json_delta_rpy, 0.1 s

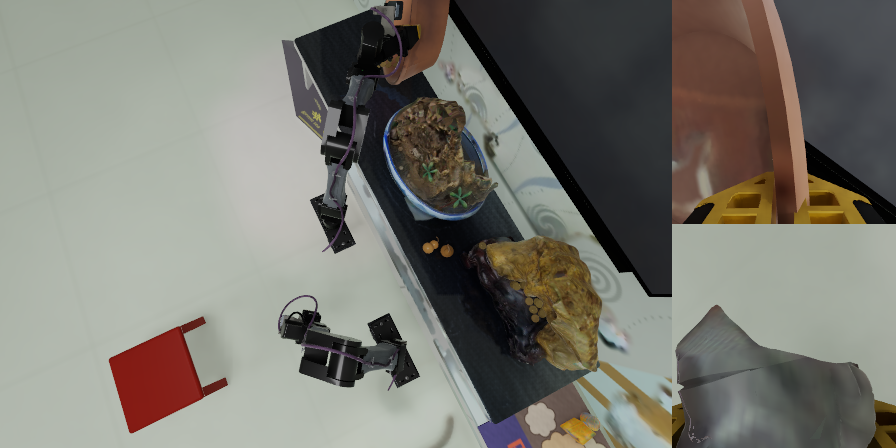R -243 -53 -138, -22 15 -96, 59 80 0, 61. L 431 581 302, 98 18 3, 12 -79 60, 4. Camera -92 4 1055, 9 20 -98, 91 -42 0

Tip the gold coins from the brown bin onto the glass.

{"right": {"grip": 0.63}, "left": {"position": {"x": 0.7, "y": 0.7, "z": 1.5}, "rotation": {"roll": -0.4, "pitch": -1.3, "yaw": 0.0}, "grip": 0.00}}
